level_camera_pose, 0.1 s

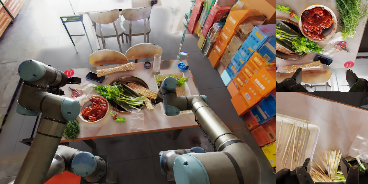R 123 923 530, -10 98 18, -94 -3 -33, 62. L -384 640 504, -3 87 50, -100 -1 -4, 88. Camera 1067, -2 83 56, 100 3 0
R531731383490598518406497467062 L404660376497587550400499496088

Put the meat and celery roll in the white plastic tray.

R512731378486597519414497449062
